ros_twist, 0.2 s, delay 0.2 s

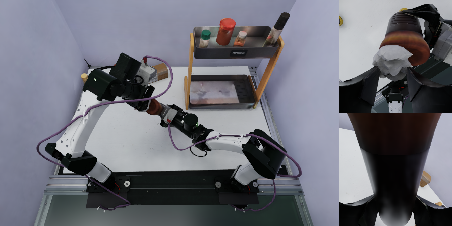R 305 41 182, 66 75 -8, 68 -54 50, 54. L 254 127 328, 45 -37 -81, -60 -80 2, 49. Camera -161 19 949, 51 0 -86, 0 -100 0

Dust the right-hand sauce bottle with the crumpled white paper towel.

right_twist: {linear: {x: 0.000, y: 0.000, z: 0.002}, angular: {x: -0.01, y: -0.02, z: 0.03}}
right_gripper: {position: 0.014}
left_twist: {linear: {x: -0.036, y: -0.039, z: -0.001}, angular: {x: 0.00, y: 0.00, z: -0.18}}
left_gripper: {position: 0.006}
